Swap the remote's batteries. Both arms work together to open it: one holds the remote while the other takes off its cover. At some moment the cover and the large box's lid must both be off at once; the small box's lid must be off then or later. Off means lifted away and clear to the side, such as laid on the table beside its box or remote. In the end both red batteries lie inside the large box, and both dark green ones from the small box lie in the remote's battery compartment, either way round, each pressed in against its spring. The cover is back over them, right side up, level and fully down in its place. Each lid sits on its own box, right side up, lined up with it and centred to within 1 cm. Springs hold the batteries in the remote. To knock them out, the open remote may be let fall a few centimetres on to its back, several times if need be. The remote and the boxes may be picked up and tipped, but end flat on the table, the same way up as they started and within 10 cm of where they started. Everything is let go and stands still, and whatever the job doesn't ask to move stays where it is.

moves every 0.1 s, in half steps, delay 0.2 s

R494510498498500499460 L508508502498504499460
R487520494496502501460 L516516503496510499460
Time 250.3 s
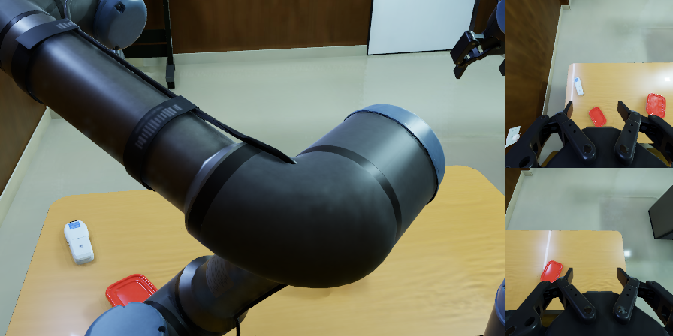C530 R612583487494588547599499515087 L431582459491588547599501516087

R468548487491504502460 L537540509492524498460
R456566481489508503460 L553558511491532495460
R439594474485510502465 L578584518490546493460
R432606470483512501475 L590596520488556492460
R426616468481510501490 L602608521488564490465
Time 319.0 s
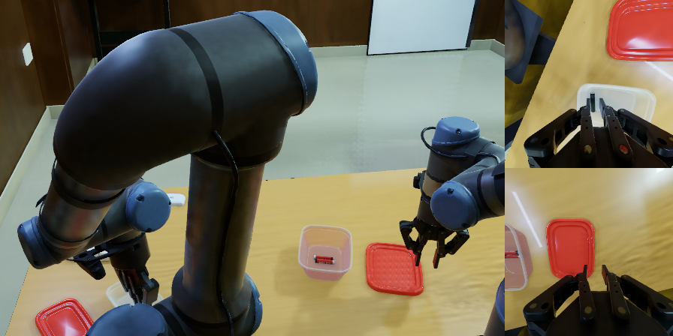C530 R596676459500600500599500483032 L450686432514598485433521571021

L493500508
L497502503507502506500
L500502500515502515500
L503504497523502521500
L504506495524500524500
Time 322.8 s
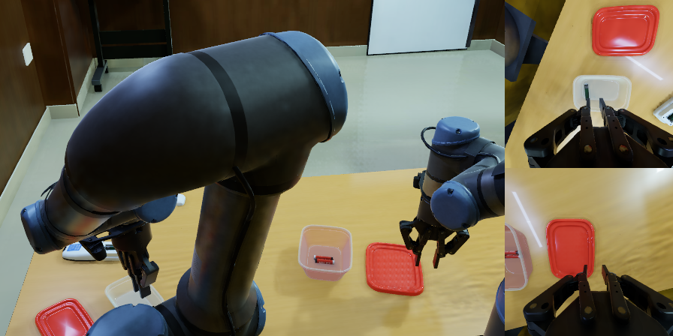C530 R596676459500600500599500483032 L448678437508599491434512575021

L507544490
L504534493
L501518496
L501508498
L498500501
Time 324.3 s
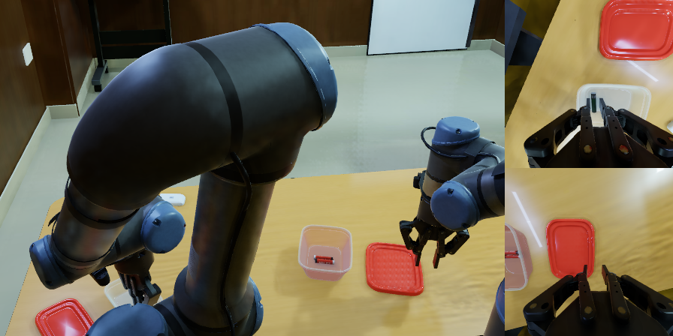C530 R596676459500600500599500483032 L449686434503600497433504574021

hold
hold
hold
L499500502500500500479
L499498502500498500479
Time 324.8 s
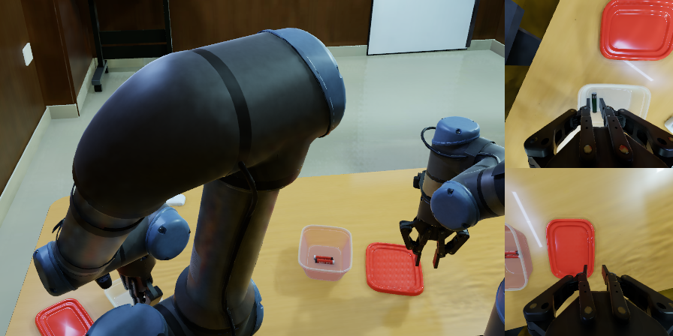C530 R596676459500600500599500483032 L449686434500600500433500574021

L500498500500500500480
L500498500500500500490
L500490500500500500490
L500478500500500500490
L496454505
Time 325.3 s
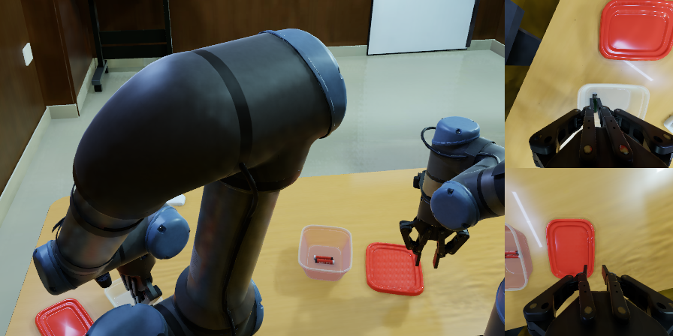C530 R596676459500600500599500483032 L449686434500600500433500574009

L493440508500504500490
L483448530500516500490
L473466550500526500490
L456488581500540500490
L444494598500548500490
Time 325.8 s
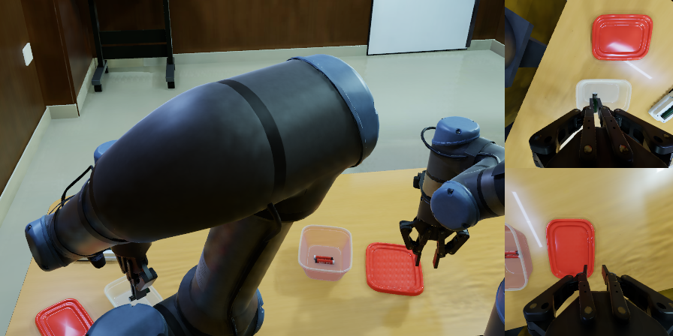C530 R596676459500600500599500483032 L447676437500600500437500578009

L436500613500558500490
L435500617500560500490
L436500613500558500490
L442500606500554500490
L452502586500544500490
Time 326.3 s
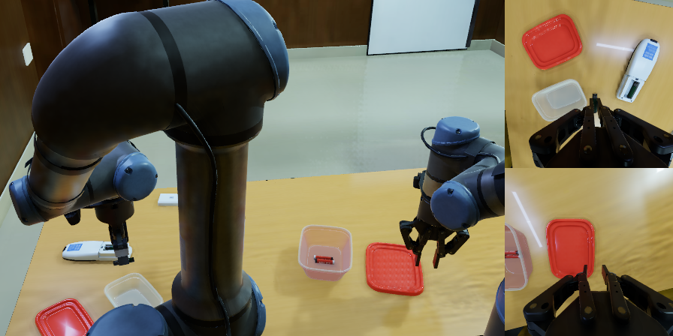C530 R596676459500600500599500483032 L435675458500600500470500595009

L464504567500534500490
L479512538500520500490
L490520520500510500490
L498516506
L501506502
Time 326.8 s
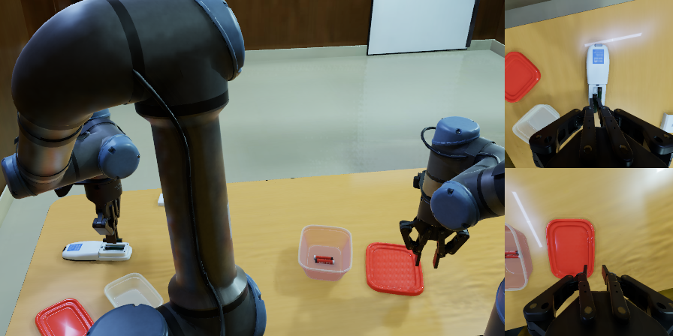C530 R596676459500600500599500483032 L424677477500600500502500600009

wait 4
L500506500
L498514499
L498520499
L499520498
L499514498
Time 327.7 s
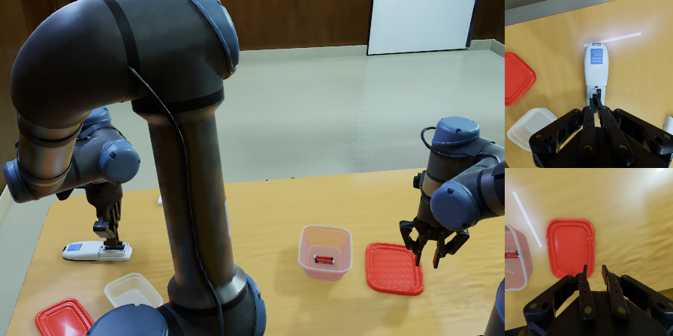C530 R596676459500600500599500483032 L424679477500600500503500600009

L498510499
L500506500
hold
hold
hold
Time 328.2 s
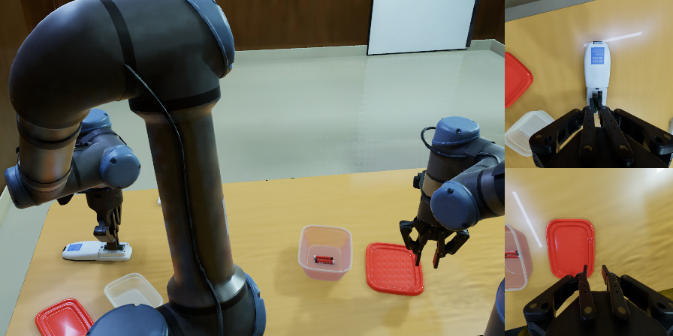C530 R596676459500600500599500483032 L424682477500600500503500600009

hold
L500498500500500500514
L500496500500500500511
L500490500500500500511
L499482502
L500482492
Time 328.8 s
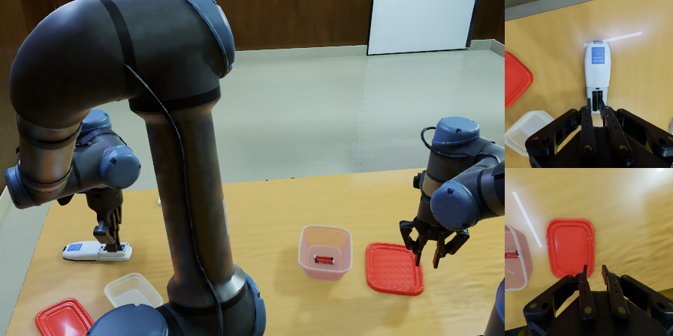C530 R596676459500600500599500483032 L424682477500600500503500600019

L501488484
L500500479
L500508485
L500512494
L499512498
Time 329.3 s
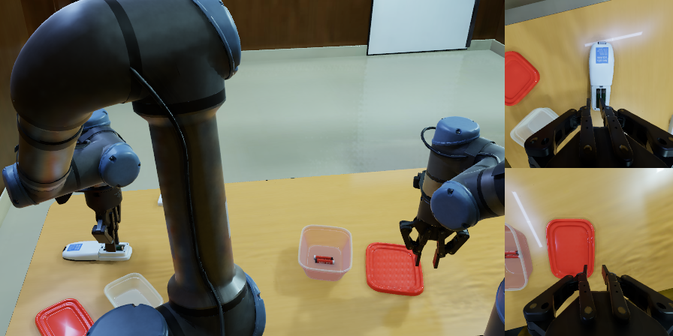C530 R596676459500600500599500483032 L424679475500600500503500600020

L498512499
L498512499
L501510498
L501506498
L500496500
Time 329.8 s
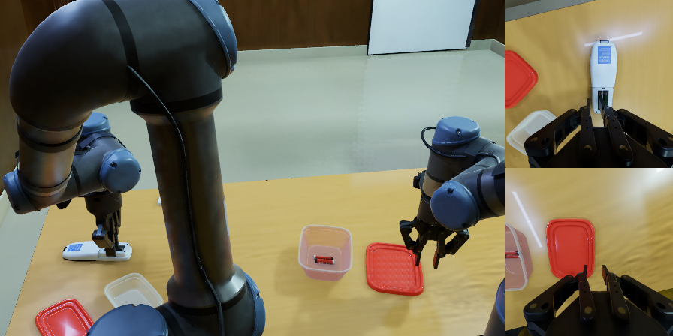C530 R596676459500600500599500483032 L424682474500600500503500600020

L500492500
L500482500
L498474501
L498480501
L498490501
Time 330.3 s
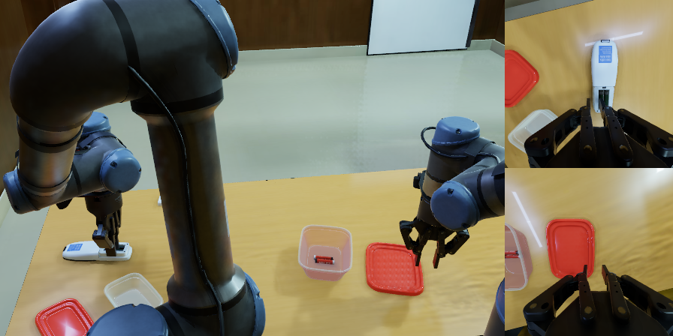C530 R596676459500600500599500483032 L424681474500600500503500600020

hold
hold
L499488502500500500540
L501476504500500500540
L510472524500500500540
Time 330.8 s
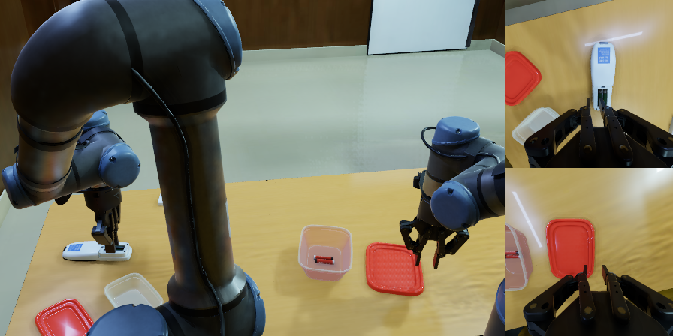C530 R596676459500600500599500483032 L424679474500600500503500600021

L519476541500500500530
L537490573500500500517
L546502592500500500505
L557510614
L559510619
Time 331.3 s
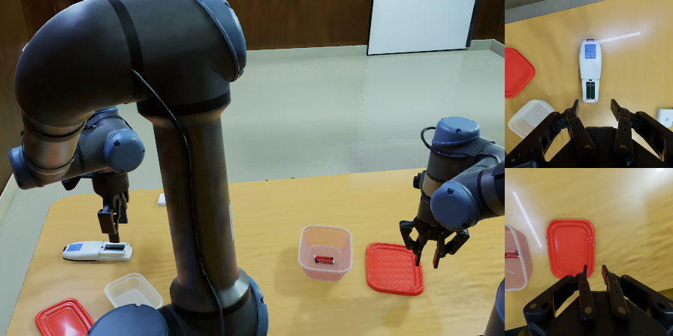C530 R596676459500600500599500483032 L429675483500600500503500600065

L564510625
L563512622
L563512622500498500500
L561512622
L554510607
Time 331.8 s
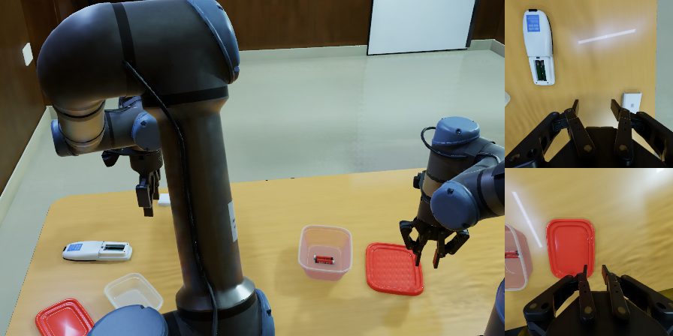C530 R596676459500600500599500483032 L442677511500600500503500600066

L548510593
L534506562
L523504542
L510502517
L504502507
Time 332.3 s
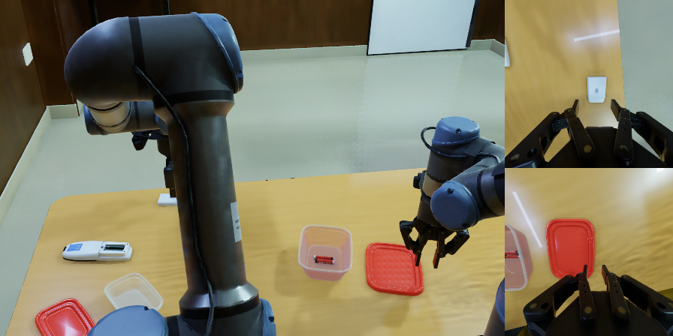C530 R596676459500600500599500483032 L453679532500600500502500600066

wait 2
L492506500
L484512499
L469528499
L463542498
L474542497
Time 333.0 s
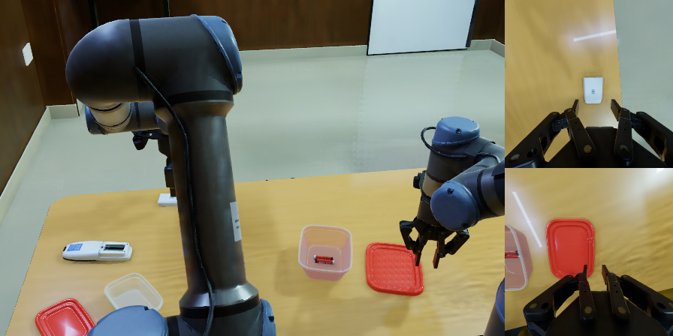C530 R596676459500600500599500483032 L452680534500600500502500600066

L488534497
L498518499
L498508499
hold
hold
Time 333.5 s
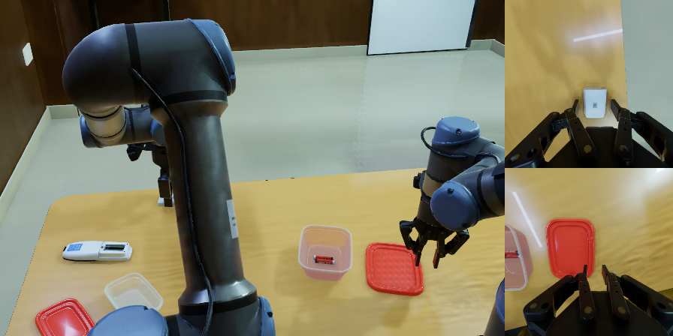C530 R596676459500600500599500483032 L448687533500600500502500600066

hold
L498500499500498500460
L500500500500498500460
L500500500500498500460
L500500500500500500460
L500500500500500500460
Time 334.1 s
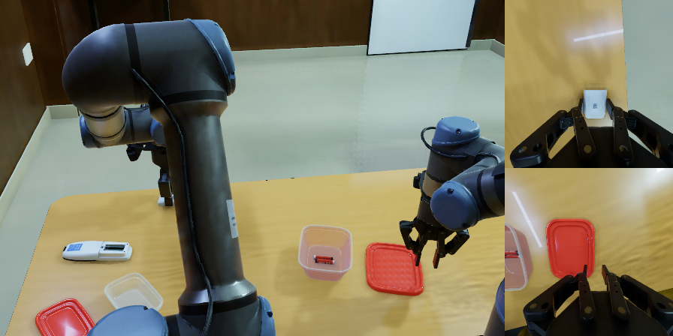C530 R596676459500600500599500483032 L448687533500600500501500600046

L500500500500500500460
L500488500500500500460
L500476500
L494460486
L487452471
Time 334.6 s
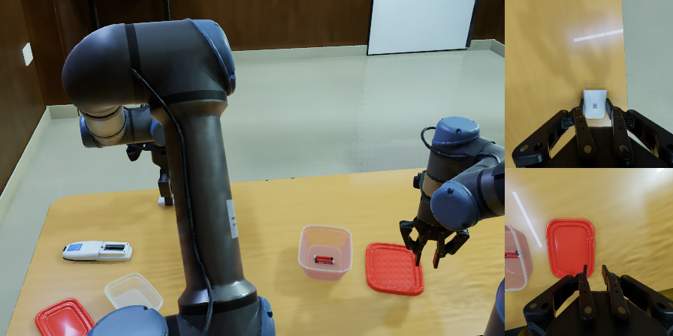C530 R596676459500600500599500483032 L448687533500600500502500600044

L472464438
L464480415
L453492389
L449492381500502500490
L447492374
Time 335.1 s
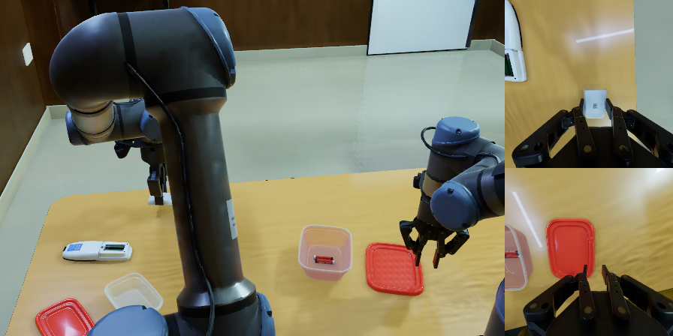C530 R596676459500600500599500483032 L443680521500600500502500600044

L446492376
L448492379
L449494381500502500490
L458494400
L465496419
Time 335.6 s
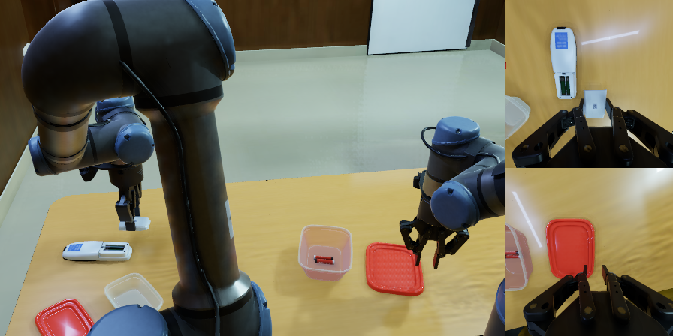C530 R596676459500600500599500483032 L431678492500600499503501600044

L480504455
L488514476
L497512495
L499506498
hold
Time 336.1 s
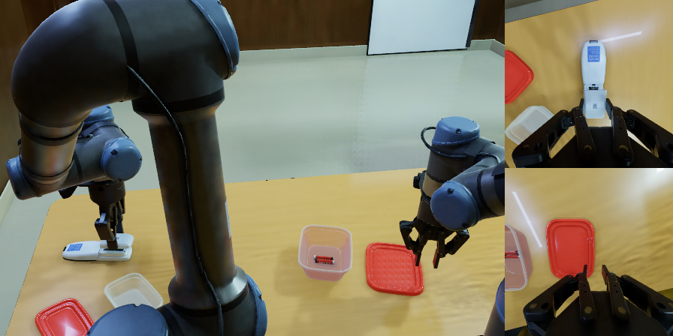C530 R596676459500600500599500483032 L425679479500600499503501600044

hold
L498506499
L498510499501502498490
L498516499
L500518500
L500518500
L498516499
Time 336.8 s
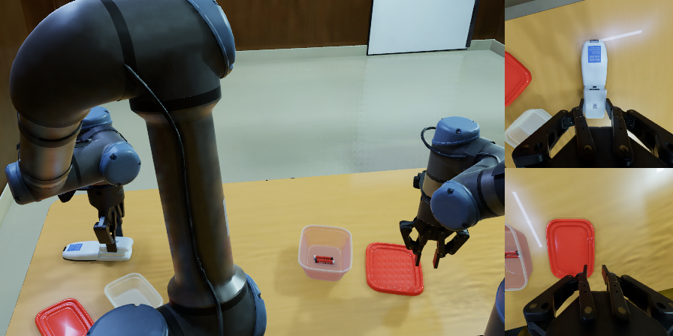C530 R596676459500600500599500483032 L425681479501600500504500600044

L496512499
L496510499
L499508498
L498506499
hold
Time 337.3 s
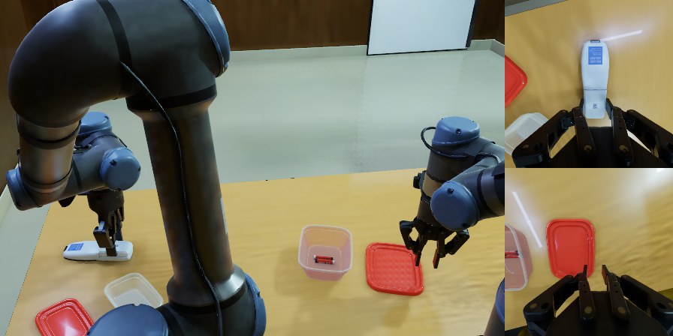C530 R596676459500600500599500483032 L424684479501600500504500600044

hold
hold
hold
R501500498500498500488 L500502500500500500517
R499500498501498498488 L500502500500500500517
R499500498501500498489 L501488498500500500517
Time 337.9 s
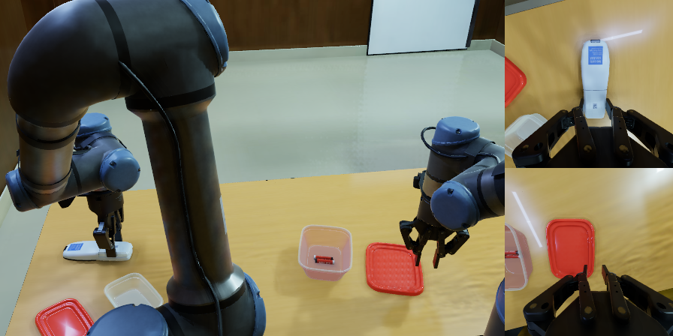C530 R596676459500600500599500483032 L424684479501600500504500600044

L501474496500500500512
L496460478502508501500
L490454464502514501500
L480468425502528501500
L476484402500536500500
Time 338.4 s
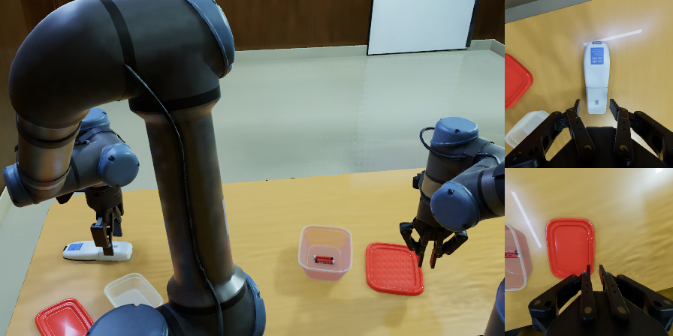C530 R596676458501600500599499483020 L424681477501600500505500600061

L470496373500546500500
L468494366499550502500
L466494359501552502500
L467496361501552502500
L467496361500550500500
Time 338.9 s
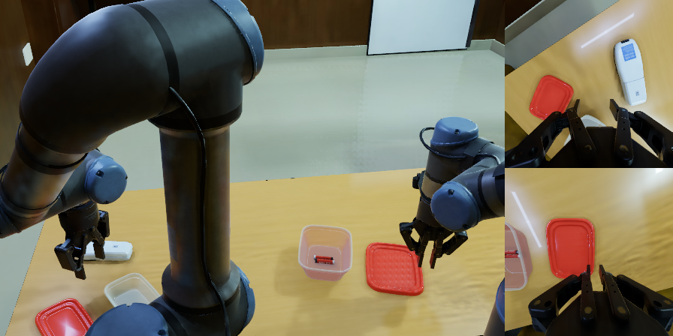C530 R596676458500600500599500483020 L418677451501600500539500592061

L469496364500550500500
L472496382500544500500
L477498400501538502500
L485498435499526502500
L490498455500516500500
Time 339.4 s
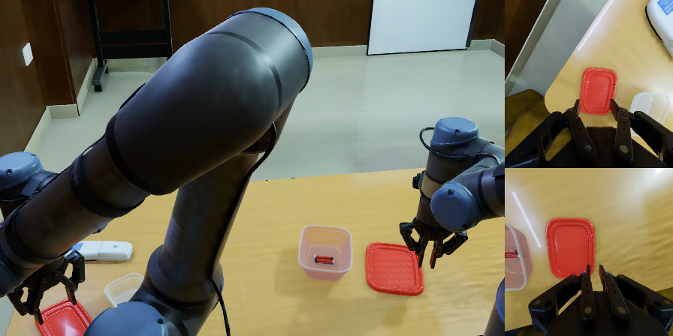C530 R596676458501600500599499483020 L411676421500600500571500571061

L497498482500506500500
L498500491
hold
hold
hold
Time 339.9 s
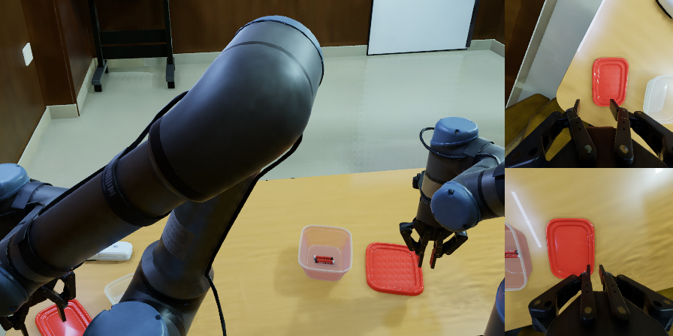C530 R596676458501600500599499483020 L409676413500600500577500563061

hold
R501508511 L500500500500500500460
R505514520 L500500500500502500460
R506528535 L493506508500500500460
R506536545 L487514515500500500476
R505540535 L477528529498498499493
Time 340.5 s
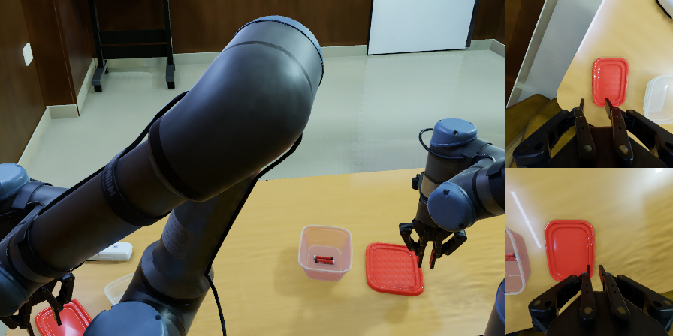C530 R596678461501600500599499483020 L409676413500600500577500563035

R501534517 L469536535
R501524502 L476540526
R500520500 L488534511
R500510500 L498526499
R500506500 L500520500
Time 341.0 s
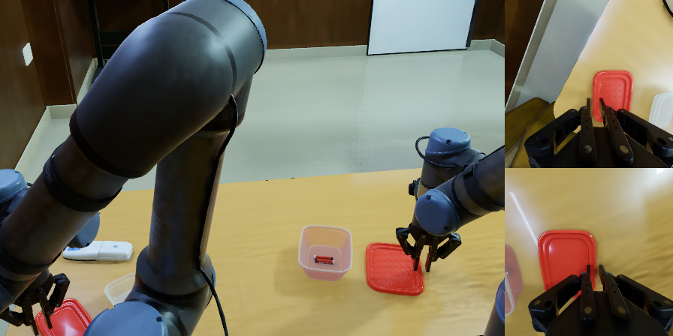C530 R597686466501600500599499483020 L404683419500600500577500564020

L500510500
hold
hold
hold
R500500500499500502480 L500500500500498500480
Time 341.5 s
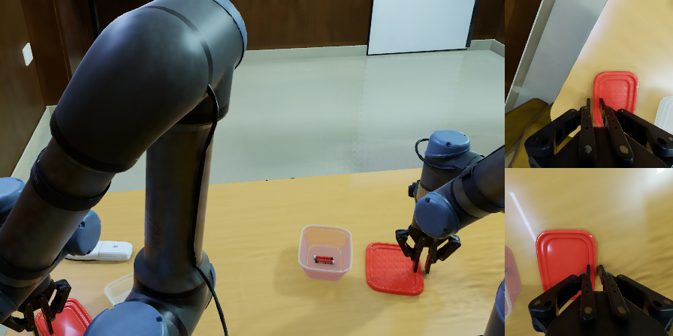C530 R597687466501600500599500483020 L404686419500600500577500564020

R500500500499500502480 L500500500500498500480
R500500500500500500481 L500500500500498500481
R500500500500500500492 L500500500500500500492
R500490500500500500493 L500488500500500500492
R500478500498500499493 L500476500500500500492
